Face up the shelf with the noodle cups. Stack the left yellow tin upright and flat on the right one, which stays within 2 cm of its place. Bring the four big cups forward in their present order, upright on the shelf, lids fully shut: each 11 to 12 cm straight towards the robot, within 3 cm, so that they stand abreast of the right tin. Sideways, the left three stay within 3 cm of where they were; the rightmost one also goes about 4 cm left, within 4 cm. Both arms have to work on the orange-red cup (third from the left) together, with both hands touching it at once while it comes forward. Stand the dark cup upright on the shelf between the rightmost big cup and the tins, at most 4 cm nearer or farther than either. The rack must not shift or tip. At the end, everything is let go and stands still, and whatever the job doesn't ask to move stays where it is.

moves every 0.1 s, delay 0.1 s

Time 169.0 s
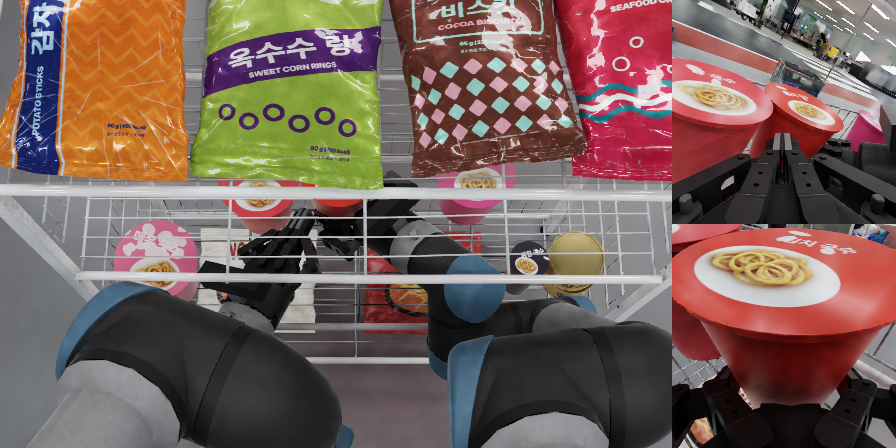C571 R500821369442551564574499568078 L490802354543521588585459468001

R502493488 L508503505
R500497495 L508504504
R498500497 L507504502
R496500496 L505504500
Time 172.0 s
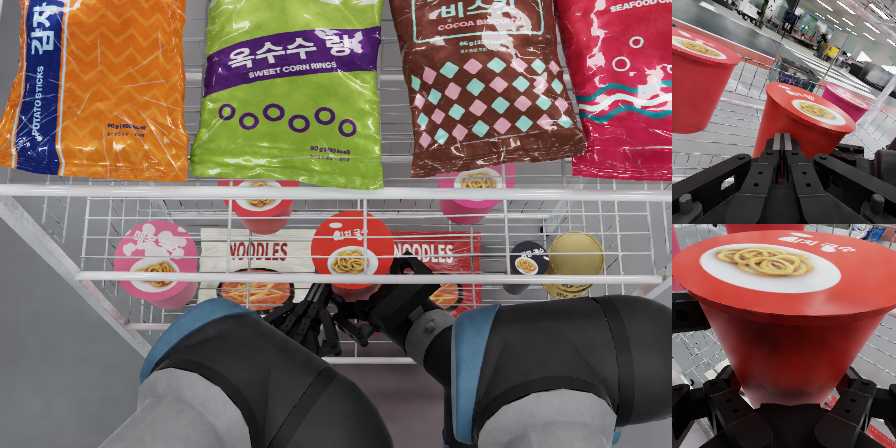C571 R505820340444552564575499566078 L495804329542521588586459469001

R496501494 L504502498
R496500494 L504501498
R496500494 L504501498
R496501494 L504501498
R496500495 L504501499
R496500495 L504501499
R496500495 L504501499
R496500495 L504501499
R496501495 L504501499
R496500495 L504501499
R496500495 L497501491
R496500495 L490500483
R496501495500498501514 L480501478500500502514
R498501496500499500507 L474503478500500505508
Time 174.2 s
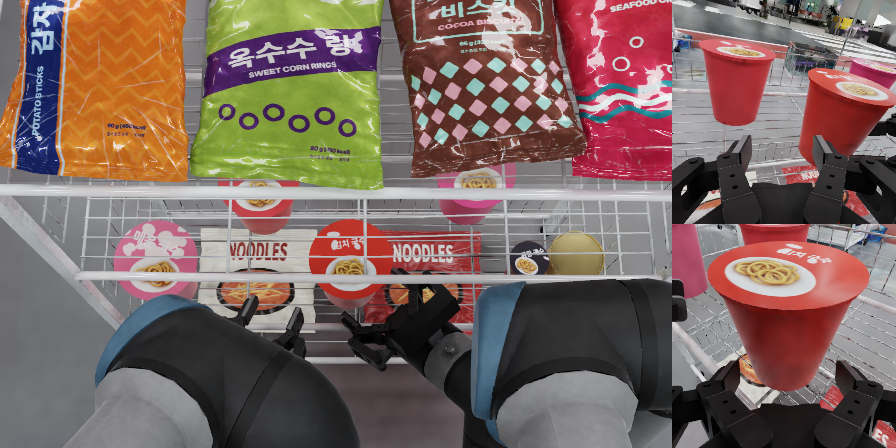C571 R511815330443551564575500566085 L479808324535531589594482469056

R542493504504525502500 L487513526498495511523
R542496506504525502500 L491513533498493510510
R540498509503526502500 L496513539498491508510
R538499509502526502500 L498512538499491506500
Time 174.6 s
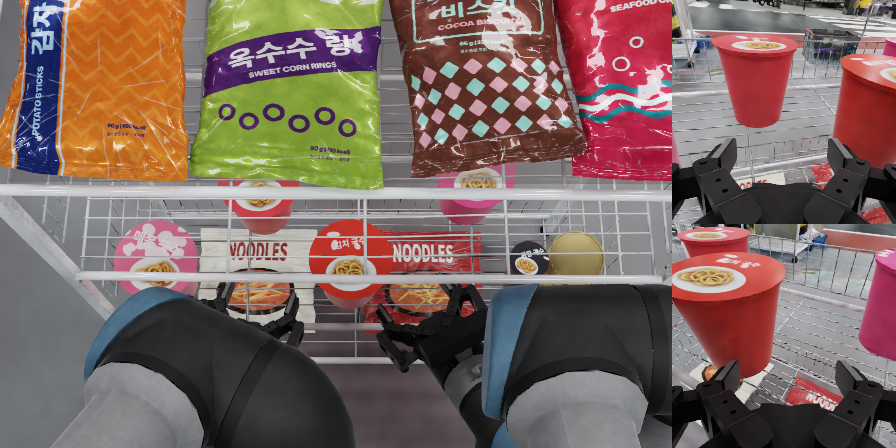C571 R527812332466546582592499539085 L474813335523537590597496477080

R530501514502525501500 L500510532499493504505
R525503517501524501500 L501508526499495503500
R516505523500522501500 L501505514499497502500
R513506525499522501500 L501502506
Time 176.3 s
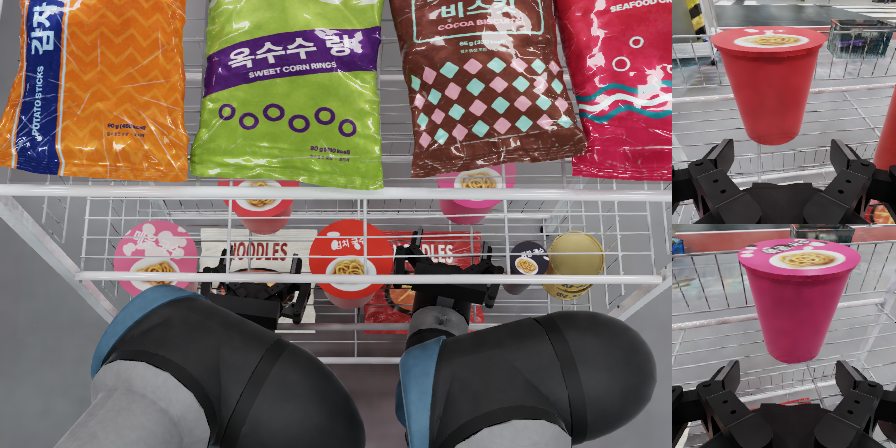C571 R542816353523546586596500474085 L474817349510539591599500490085

R514513534501507500500 L498513537500491500500
R513513532500503500500 L498513535500496500500
R511512527 L498512530
R509509519 L497509521
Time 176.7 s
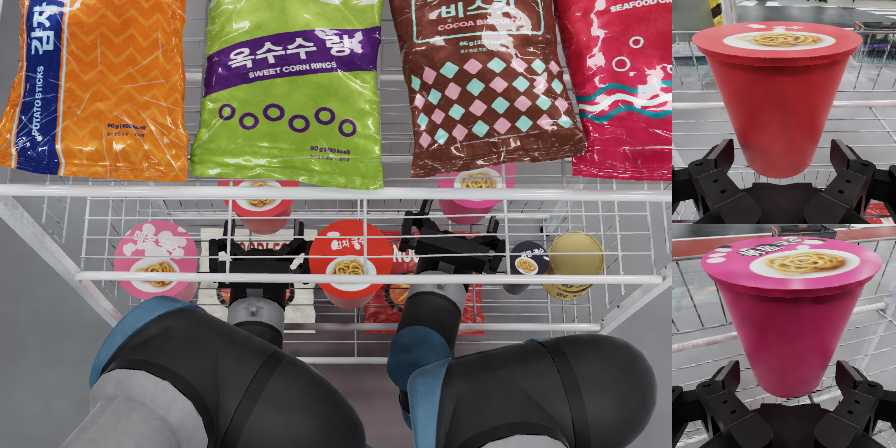C571 R545819364528545585595500468085 L474820360503539592600500497085

R507508515 L498508517
R504505507 L498506507
R502503502 L498504502
R502502498500500500491 L497503498499500500491
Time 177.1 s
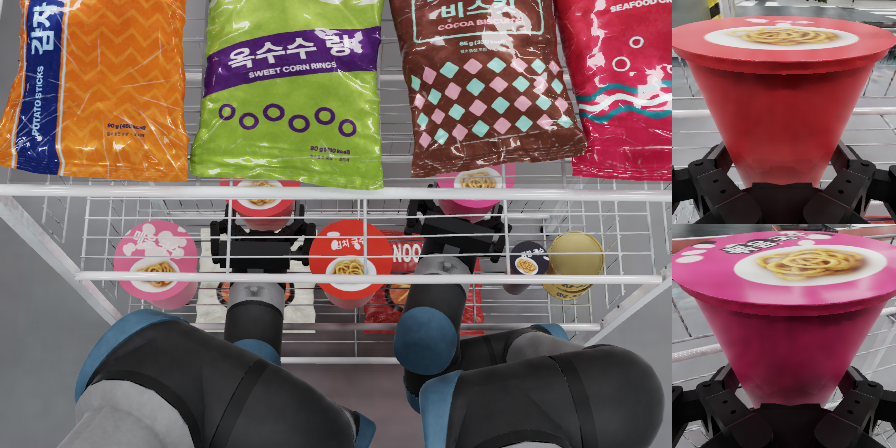C571 R547821369528545585595500468085 L474822366503539592600500497085

R502501498500500500491 L497503498499500500491
R501501499500500500481 L498502499500500500480
R501501499499500499488 L498501499500499500488
R501495500500500499489 L498495499500499500489
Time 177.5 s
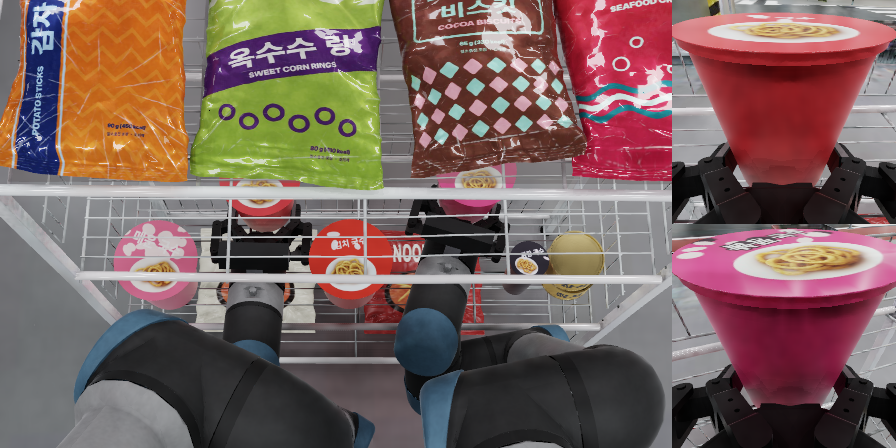C571 R547821369528545585595500468074 L474822366503539592600500497074

R501489499500500500490 L499490499500500500490
R500490499500501500490 L500490500500500500490
R500495500 L500495501500500500490
hold
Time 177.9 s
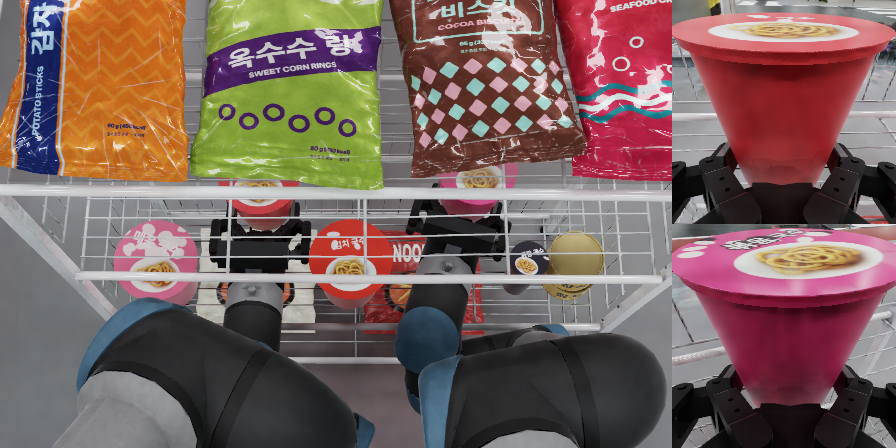C571 R547819369529546584595500468074 L474819366503539592600500497074

hold
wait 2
R497500490500498500490 L499500491
R494500479500496500490 L499500481500501500490
R489500468500494500490 L499500469
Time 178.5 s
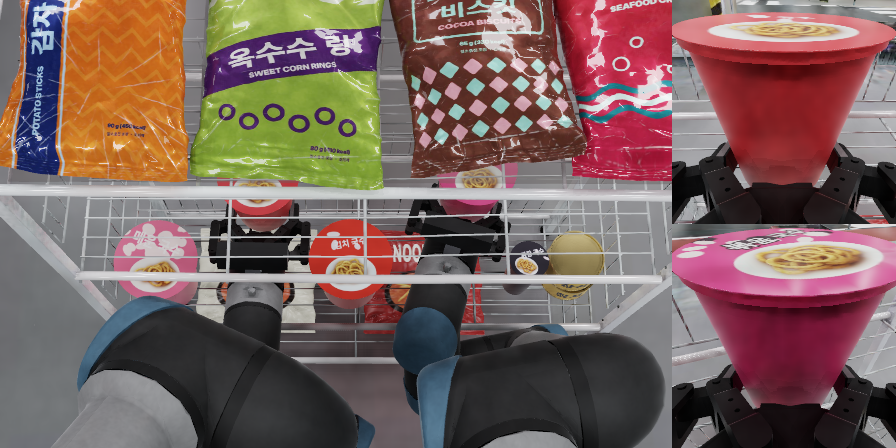C571 R547819365527546585595500469074 L473820363503539592600500497074

R486499465500493500490 L500499464500502500490
R484498463500489500490 L500499461500504500490
R484497464500485500490 L500498461500505500490
R485497469501482500490 L500499462500507500490
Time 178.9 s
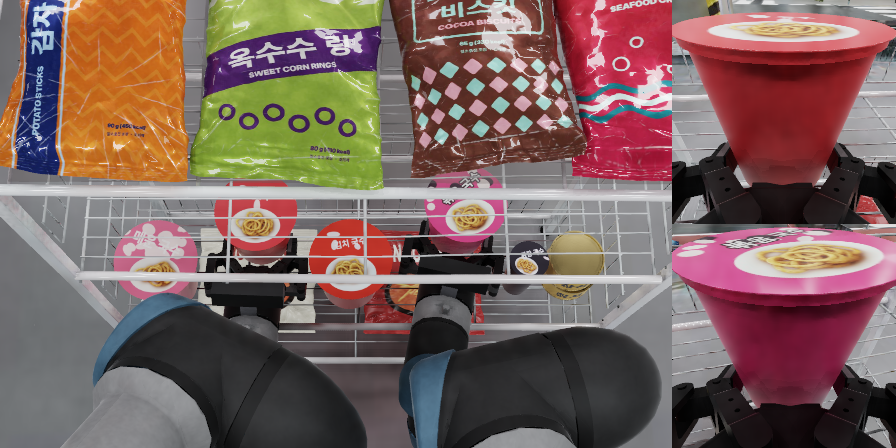C571 R542819354519546587598500479074 L473819351506539592600500494074

R486497474501482500490 L500500461500508500490
R487497477501481500490 L499504470500507500490
R488498475500481500490 L498509478500504500490
R491503480500486500490 L498509489
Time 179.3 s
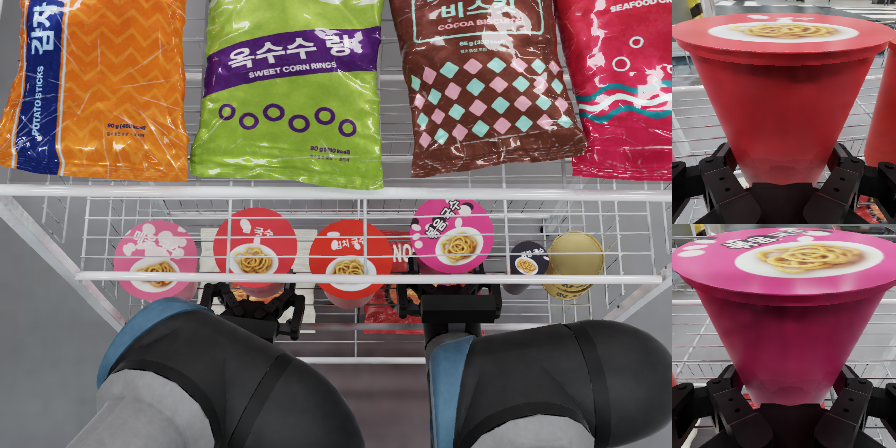C571 R537818344498545589600500502074 L473819340513539591599500486074

R493508483500492500490 L499505493
R497508491500497500490 L500502497
R499503495 L499501497
L499501498
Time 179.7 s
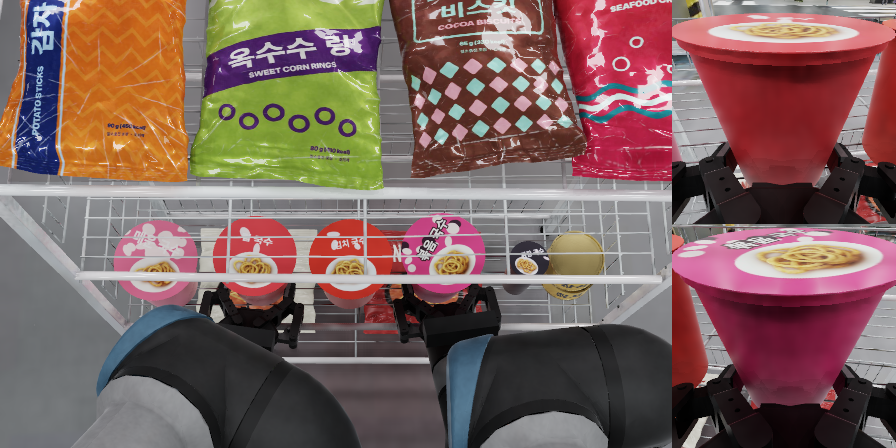C571 R535820339489545589599500512074 L473820338514539591599500485074

L499501498
hold
hold
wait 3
R500500500500500500514 L500501499500500500514
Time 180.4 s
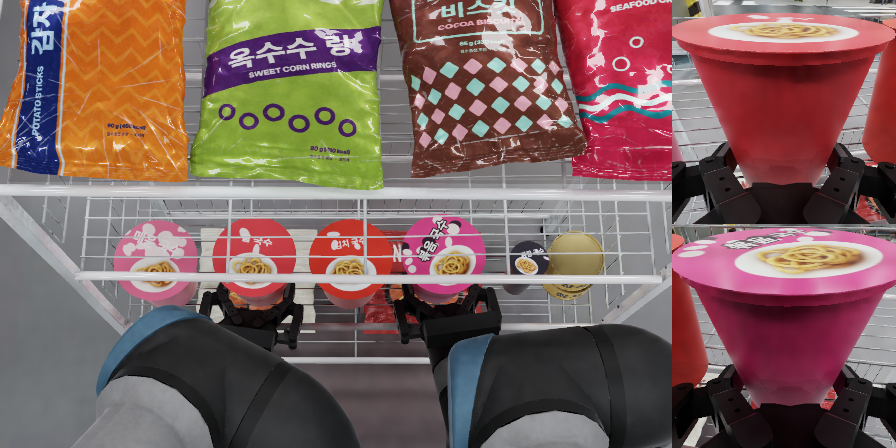C571 R535820338489545588599500513074 L473821338514539591599500485074

R500500500500500500511 L500501499500500500511
R500500501500500500511 L500500499500500500511
hold
R501495490 L499495489
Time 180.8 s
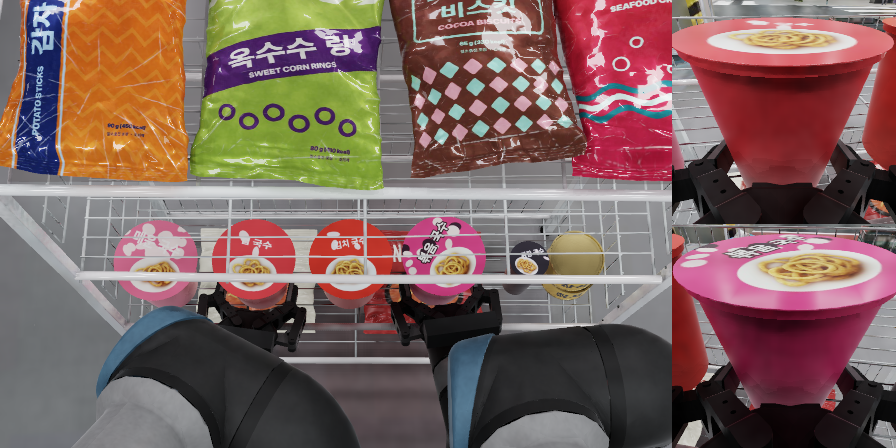C571 R535820339489545588599500513085 L473821338514539591599500485085

R503490479 L497490479
R505484467 L495484467500501500500
R505482464 L495481464500502500500
R506478460503502500500 L494478461500508500500
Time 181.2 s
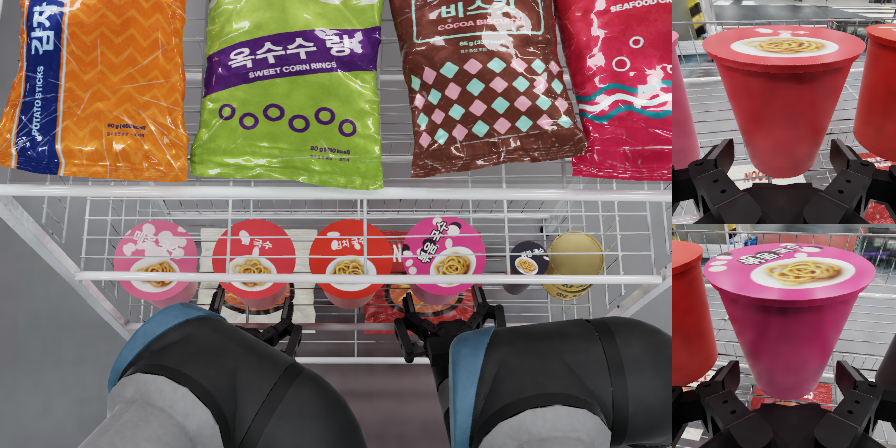C571 R536816330489545588599500513085 L471817329515539591599500484085

R507476460505504501500 L494475461500513500500
R507479466506504501500 L494478467500514500500
R506484473504504501500 L495481475500512500500
R503493485 L497490488500507500500
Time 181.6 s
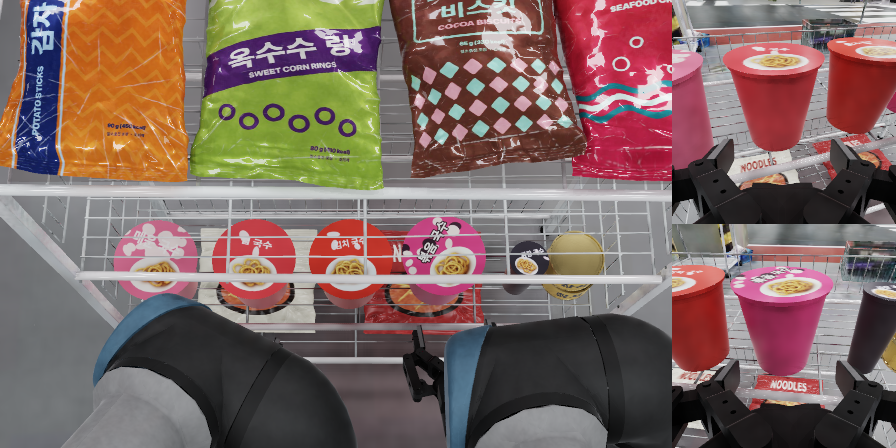C571 R538808318492540591600500509085 L469810316527539588596500471085

R501498492 L498494496500503500500
L501498501
L500498502
L501499502
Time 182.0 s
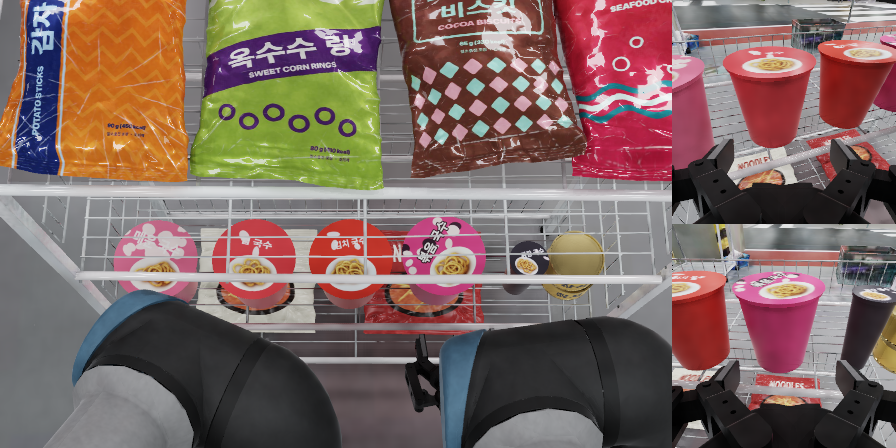C571 R539807315493539592600500507085 L468808313531540586594500467085

hold
hold
hold
hold
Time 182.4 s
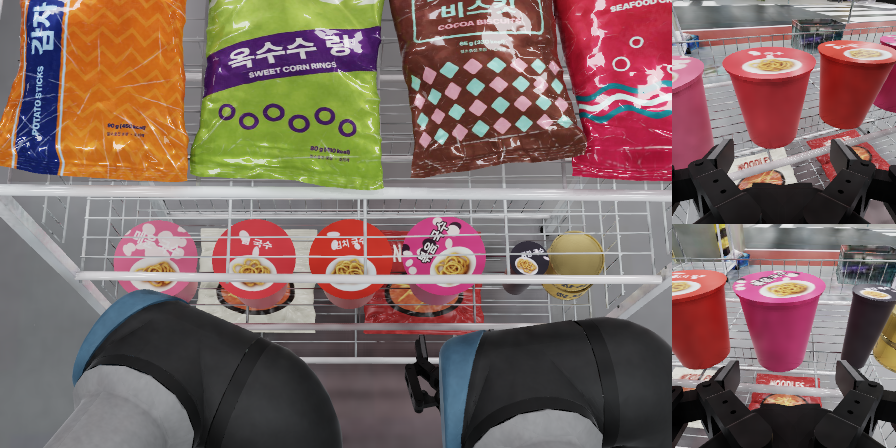C571 R539807315493539592600500507085 L468808314531540587594500467085

hold
hold
hold
hold
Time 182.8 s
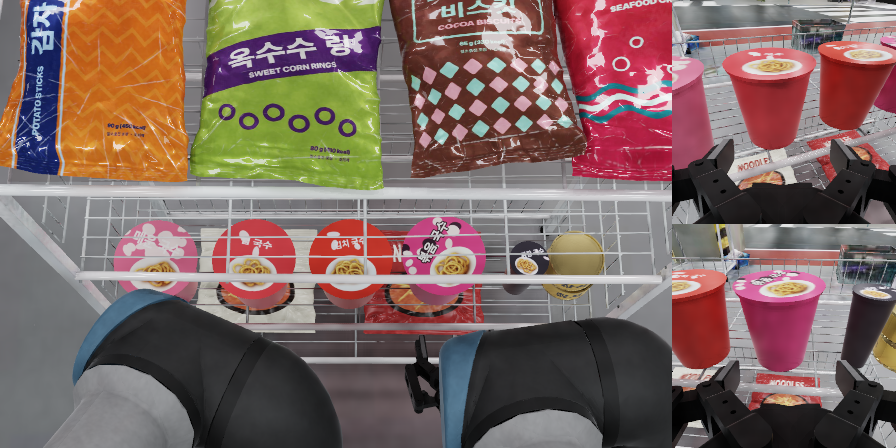C571 R539807315493539592600500507085 L468808314531539587594500467085

hold
hold
hold
hold
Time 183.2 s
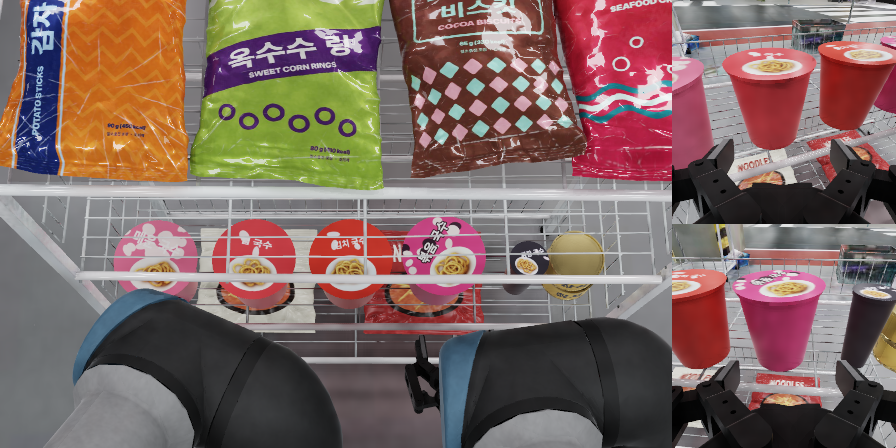C571 R539807315493539592600500507085 L468808314531539587594500467085

done
